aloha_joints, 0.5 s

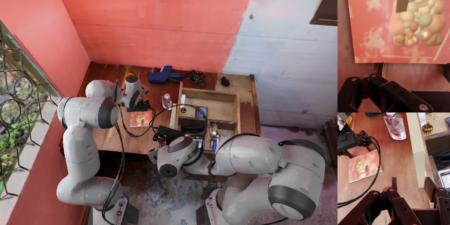R joints 67 -23 -10 -162 -82 139 -38, 306 3 211, 73 4 -68, -18 -95 -25, 46. L joints -2 32 -8 -119 8 150 -19, 573 191 2, 0 0 -100, -5 100 0, 88. Camera -134 -18 1224, 49 1 -87, 1 -100 0
[-0.040, 0.561, -0.147, -2.072, 0.145, 2.618, -0.326, 1.00, 1.171, -0.407, -0.175, -2.833, -1.437, 2.431, -0.663, 0.52]

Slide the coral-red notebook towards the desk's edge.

[-0.066, 0.444, -0.136, -2.293, 0.134, 2.726, -0.439, 1.00, 1.204, -0.301, -0.079, -2.861, -1.684, 2.381, -0.091, 0.52]
